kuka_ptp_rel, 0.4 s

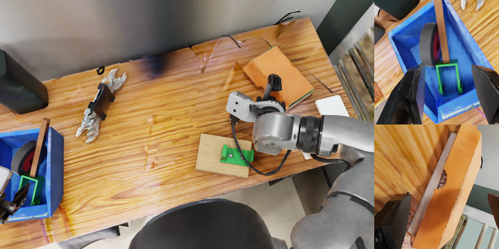R joints -57 -60 69 -17 66 73 -54, 321 -248 43, 71 -41 -57, 50 -27 82, 77. L joints -90 126 -97 -19 -60 20 -30, 247 305 128, 61 -20 -77, -58 -78 -25, 46. Camera 87 15 698, 30 -8 -95, -27 -96 0

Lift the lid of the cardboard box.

R: PTP_REL {A1 -0.13, A2 0.07, A3 0.14, A4 0.15, A5 -0.03, A6 -0.07, A7 0.06}
R: GRIP(76.9)
L: GRIP(45.8)
